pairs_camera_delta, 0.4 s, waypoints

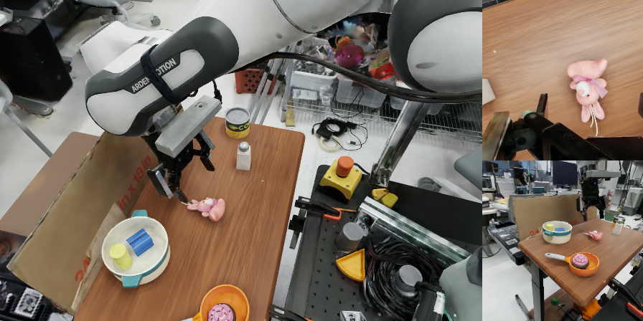R -88 53 737, 40 73 56, -54 68 -50, 88. Camera 683, 0 -64 -77

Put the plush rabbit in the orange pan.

position x=-3 y=+15 z=+15 rotation rx=-3.7 ry=+0.9 rz=-0.5
